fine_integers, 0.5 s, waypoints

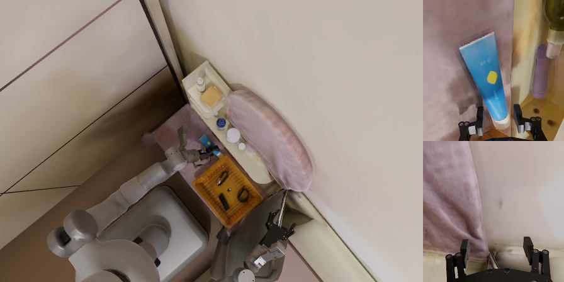R 565 -220 327, 95 16 -26, 16 -99 -2, 71. L 538 157 34, 57 -26 -78, 81 -2 59, 39. Camera 463 77 1577, 7 8 -99, 77 -64 0
56523,-22043,32682,-23976,-1672,-18427,7060,53838,15723,3364,18564,16775,3471,3923

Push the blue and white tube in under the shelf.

56523,-22043,32682,-23976,-1672,-18427,7060,50908,16883,6615,20328,14844,5242,4038
